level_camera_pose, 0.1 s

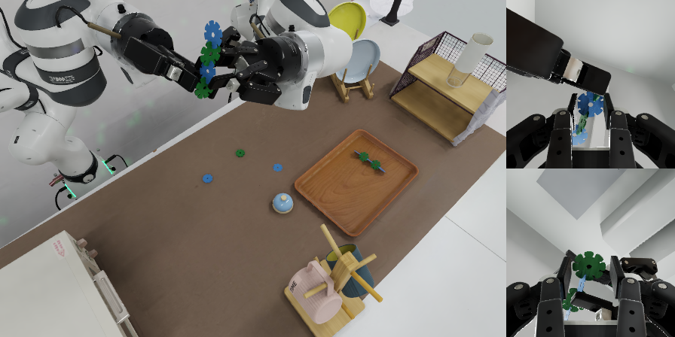R -76 320 353, 70 -6 -72, 53 71 46, 42. L -59 300 358, -67 -38 -64, 55 31 -77, 32. Camera 957, 0 83 55, 100 1 0
R481580338570494428553571546042 L485575339433462436555531423032

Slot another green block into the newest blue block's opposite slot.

R481580338569494428554571546042 L485575339433462436555531423000
